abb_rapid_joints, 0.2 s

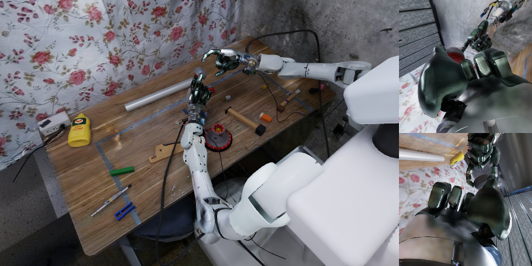R joints -19 -56 -57 -85 31 35 5, 590 -55 319, -9 99 -5, -95 -10 -30, 75, tips 34 -115 246, 36 -207 247, 37 -138 147, 59 -137 142, 72 -143 123. L joints 48 21 27 -88 -76 5 -24, 579 1 324, 6 -55 83, 72 -55 -42, 56, tips -38 140 233, -37 210 231, -9 153 138, 12 156 132, 27 165 118. Camera -57 482 1002, 47 -35 -81, -59 -80 0
T_ROB_R: MoveAbsJ [-18.7,-56.4,-57.4,-84.6,30.6,34.9,4.9], vmax, fine, tool0;
T_ROB_R: g_MoveTo 75.3;
T_ROB_R: Set_thumb [34.0,-115.5,246.4];
T_ROB_R: Set_index [36.4,-206.8,247.3];
T_ROB_R: Set_middle [36.8,-137.6,146.5];
T_ROB_R: Set_ring [59.1,-137.0,141.9];
T_ROB_R: Set_little [72.5,-143.1,123.0];
T_ROB_L: MoveAbsJ [47.9,20.8,27.1,-87.6,-75.9,4.6,-23.6], vmax, fine, tool0;
T_ROB_L: g_MoveTo 55.7;
T_ROB_L: Set_thumb [-37.7,140.2,233.2];
T_ROB_L: Set_index [-37.3,210.4,231.2];
T_ROB_L: Set_middle [-9.2,153.0,137.5];
T_ROB_L: Set_ring [12.3,155.6,131.6];
T_ROB_L: Set_little [26.6,165.2,118.3];

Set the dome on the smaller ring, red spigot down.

T_ROB_R: MoveAbsJ [-18.6,-56.0,-57.5,-85.5,29.9,33.6,4.1], vmax, fine, tool0;
T_ROB_R: g_MoveTo 78.0;
T_ROB_R: Set_index [36.4,-206.7,247.3];
T_ROB_L: MoveAbsJ [48.1,20.7,27.1,-87.6,-75.9,4.6,-23.5], vmax, fine, tool0;
T_ROB_L: g_MoveTo 12.7;
T_ROB_L: Set_thumb [-37.9,139.7,233.2];
T_ROB_L: Set_index [-37.0,209.8,231.2];
T_ROB_L: Set_ring [12.3,155.7,131.5];
